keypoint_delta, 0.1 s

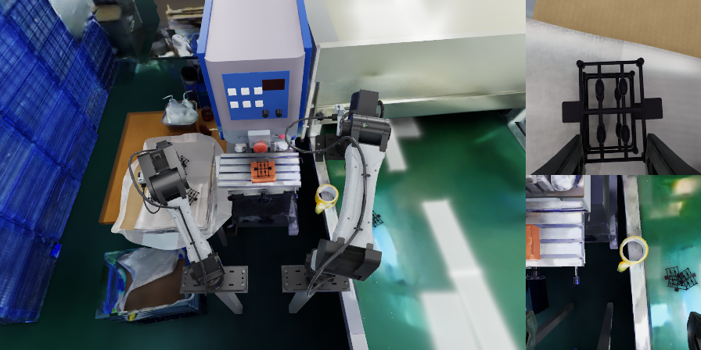R 199 629 455, 0 89 46, 100 0 0, 98. L -417 983 530, -50 87 -5, -17 -4 99, 40. Camera 1106, -1 85 52, 100 1 0

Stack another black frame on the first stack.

R500500500 L500502498499499487495497507
